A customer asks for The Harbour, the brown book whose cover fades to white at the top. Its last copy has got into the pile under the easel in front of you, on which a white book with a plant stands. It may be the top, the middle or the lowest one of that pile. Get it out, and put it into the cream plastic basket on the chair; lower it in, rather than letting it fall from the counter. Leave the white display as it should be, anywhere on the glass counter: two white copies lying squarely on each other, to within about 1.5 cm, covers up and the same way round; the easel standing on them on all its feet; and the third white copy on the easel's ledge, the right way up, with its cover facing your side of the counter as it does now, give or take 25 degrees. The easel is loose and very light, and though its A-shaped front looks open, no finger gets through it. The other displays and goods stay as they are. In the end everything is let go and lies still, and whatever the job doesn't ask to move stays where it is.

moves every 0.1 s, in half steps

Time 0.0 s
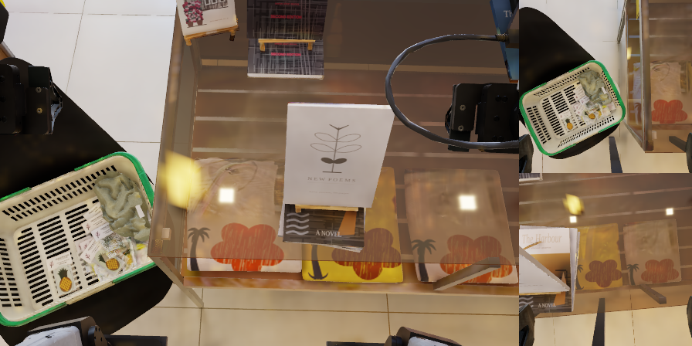C568 R566621314503589546600499496098 L429619318501587549600499498098

L538522498508522483500
L576542497516544466500
L610554493525562453500
L627538499536570446500
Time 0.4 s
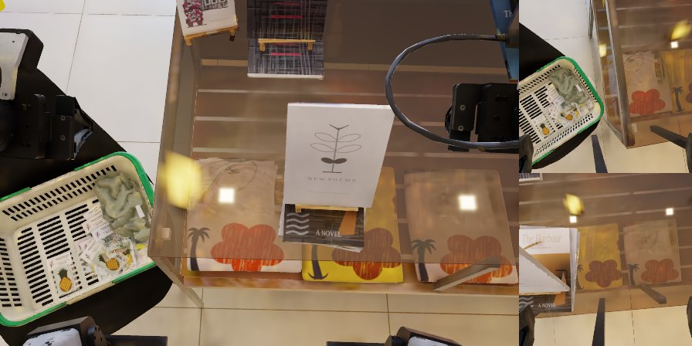C568 R566621314503589546600499496098 L438630316522586546597484483098

L634526507544574443500
L636526508545574440500
L636528506546572442500
L635528504546570444500
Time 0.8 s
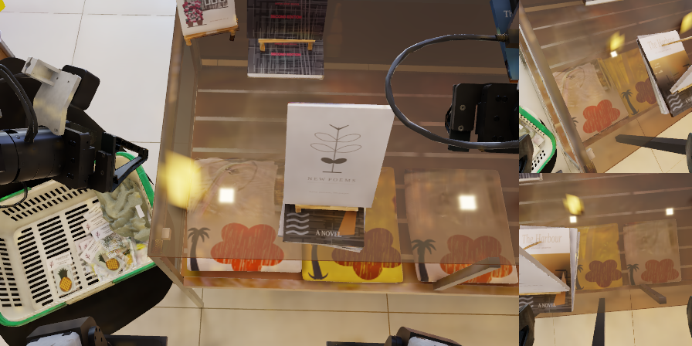C568 R566621314503589546600499496098 L455643315558570543580462453098

L631528503546566446500
L625528502546562448500
L619534502543556451500
L613542503539552453500
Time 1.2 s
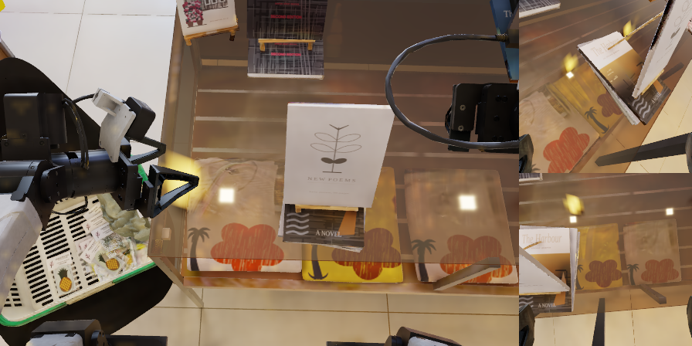C568 R566621314503589546600499496098 L473656313581549531554455429098

L609546504535548454500
L605546506535546454500
L605542506535544454500
L603538504537544453500
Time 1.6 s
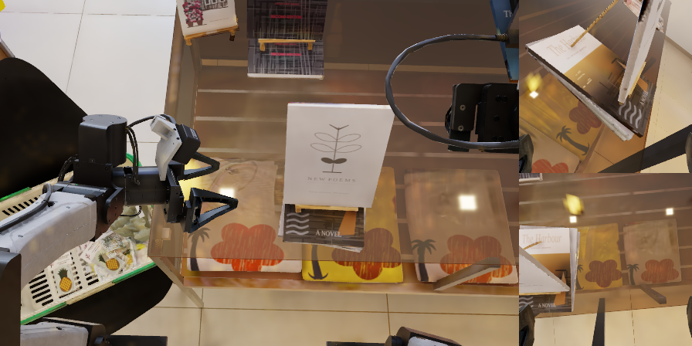C568 R566621314503589546600499496098 L489672313593533515531451418098

L573504506536532462500
L545476503533522472500
L522458501528514479500
L513460494518512486500
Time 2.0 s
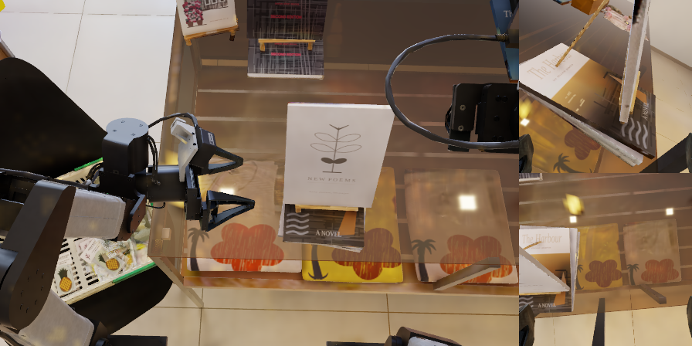C568 R566621314503589546600499496098 L495674315597521512520459411098

L509474489509512491500
L508484485503510494500
L508488485501510494500
L507490487502508496500
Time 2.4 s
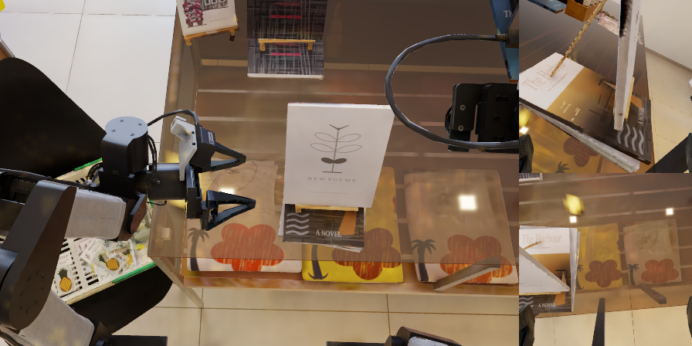C568 R566621314503589546600499496098 L496672314598518510516460410098

L503494492502506498500
L501498494
hold
hold
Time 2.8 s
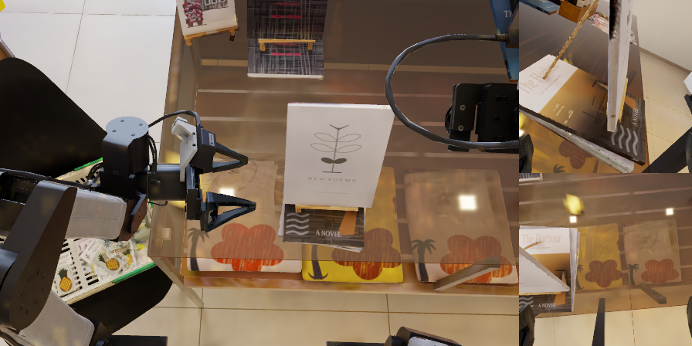C568 R566621314503589546600499496098 L496671314598517508514460409098

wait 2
L522506499502506496494
L544512501503512492494
L565516503503518490488
L570514510503516488488
